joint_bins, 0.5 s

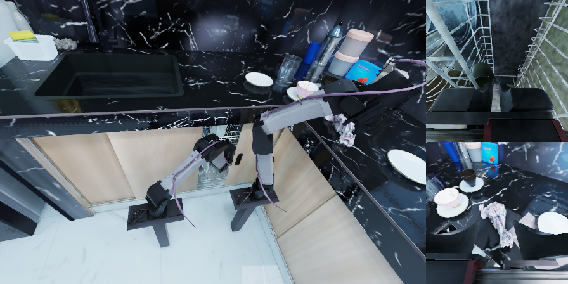R joints -118 69 113 -68 -59 -21, 27 -476 116, 55 -81 -21, -83 -56 0, 86. L joints -58 160 85 73 -58 -93, 415 -198 -380, 100 0 -2, 2 1 100, 12. Camera -331 150 416, 65 -24 -72, -22 -97 11

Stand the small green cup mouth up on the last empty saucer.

128 128 128 128 128 128 255 124 124 119 133 125 127 0
